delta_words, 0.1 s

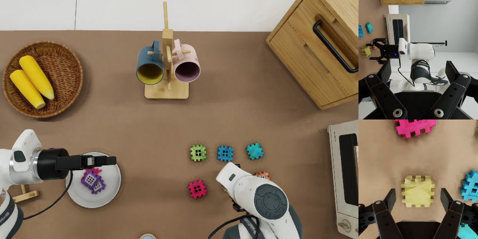R 185 881 -93, -3 100 0, -9 0 100, 75. L -159 617 -9, 100 1 6, 1 -100 1, 87. Camera 911, 1 99 15, 100 -1 0

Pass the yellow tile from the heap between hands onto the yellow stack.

R right 1 up 4 tipaway 0 open 2 L down 1 away 1 tipaway 0 open 1
